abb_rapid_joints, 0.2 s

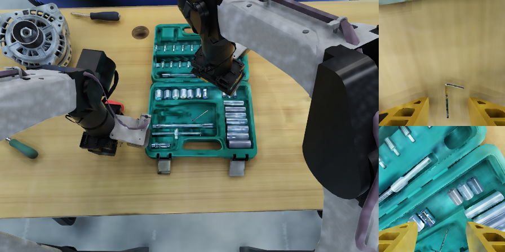R joints 27 122 99 -63 8 63, 393 -55 77, 13 -8 -99, -59 -81 -1, 43. L joints -8 100 53 -42 0 88, 278 191 12, 1 0 -100, -99 11 -1, 35. Camera 67 2 578, 40 1 -92, 0 -100 -1
T_ROB_R: MoveAbsJ [27.1,122.3,99.2,-62.5,8.0,62.7], vmax, fine, tool0;
T_ROB_R: g_MoveTo 43.1;
T_ROB_L: MoveAbsJ [-8.1,100.0,52.8,-42.1,0.4,87.9], vmax, fine, tool0;
T_ROB_L: g_MoveTo 34.6;

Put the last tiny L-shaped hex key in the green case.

T_ROB_R: MoveAbsJ [23.5,123.4,102.9,-59.6,10.3,50.0], vmax, fine, tool0;
T_ROB_R: g_MoveTo 44.0;
T_ROB_L: MoveAbsJ [-8.0,100.7,51.7,-41.6,0.6,88.0], vmax, fine, tool0;
T_ROB_L: g_MoveTo 33.7;
